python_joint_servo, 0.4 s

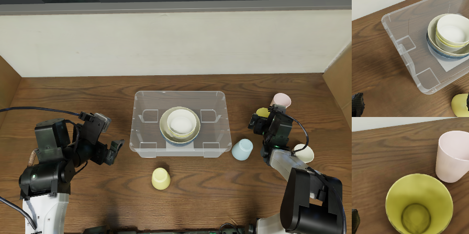R joints -15 95 43 22 0 -2, 435 -372 118, 83 -23 -51, -26 -96 1, 92. L joints 8 60 67 -53 29 27, 290 213 287, 67 -38 -64, -49 -87 0, 92. Camera 21 20 883, 49 -2 -87, -3 -100 1
right.servo_j([-0.255, 1.653, 0.746, 0.381, 0.008, -0.030])
right.gripper.move(0.092)
left.servo_j([0.135, 1.053, 1.167, -0.918, 0.504, 0.466])
left.gripper.move(0.092)

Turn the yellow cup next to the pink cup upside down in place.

right.servo_j([-0.266, 1.655, 0.767, 0.370, 0.007, -0.025])
right.gripper.move(0.093)
left.gripper.move(0.093)
